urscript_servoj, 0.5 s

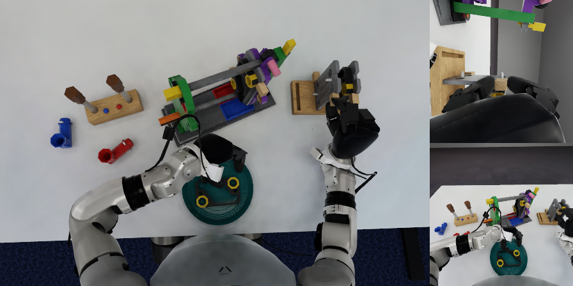R joints -11 -32 0 40 -54 -24 -77, 356 -264 126, 97 23 -10, 9 3 100, 17, tips -12 69 124, -12 95 121, -48 41 56. L joints -40 34 -66 -14 -2 26 -14, 204 -27 46, -56 -33 -76, 60 -79 -10, 44, tips 11 50 125, 12 103 132, 47 35 55. Camera 155 15 692, 20 -1 -98, -3 -100 1
servoj([-0.1976, -0.5541, 0.0030, 0.6926, -0.9353, -0.4146, -1.3385]) # right
rq_move(209) # right
set_thumb([-0.012, 0.069, 0.124]) # right
set_index([-0.012, 0.095, 0.121]) # right
set_middle([-0.048, 0.041, 0.056]) # right
servoj([-0.6942, 0.5931, -1.1557, -0.2420, -0.0392, 0.4618, -0.2364]) # left
rq_move(134) # left
set_thumb([0.011, 0.050, 0.125]) # left
set_index([0.012, 0.103, 0.132]) # left
set_middle([0.047, 0.035, 0.055]) # left

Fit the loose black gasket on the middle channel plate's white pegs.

servoj([-0.1694, -0.5545, -0.0196, 0.6008, -0.9179, -0.3856, -1.2707]) # right
rq_move(255) # right
rq_move(119) # left
